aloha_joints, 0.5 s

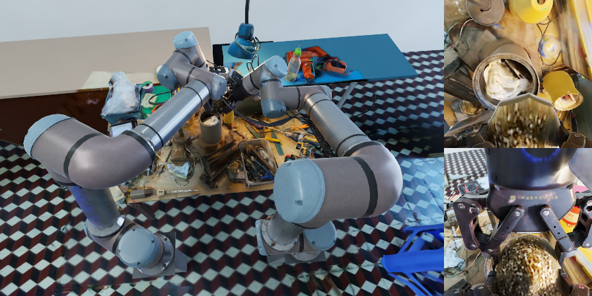R joints 89 -88 110 -127 -53 -245, 535 -17 257, 21 59 -78, 94 -35 -1, 73. L joints 57 -75 87 -107 -109 77, 545 4 246, -11 -32 -94, 94 -34 0, 76. Camera -118 30 1006, 50 -3 -86, -8 -100 -1
[1.001, -1.302, 1.516, -1.873, -1.901, 1.343, 0.87, 1.555, -1.531, 1.922, -2.222, -0.927, -4.272, 0.84]

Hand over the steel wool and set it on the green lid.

[1.001, -1.302, 1.518, -1.877, -1.901, 1.347, 0.59, 1.555, -1.532, 1.923, -2.225, -0.928, -4.272, 1.00]
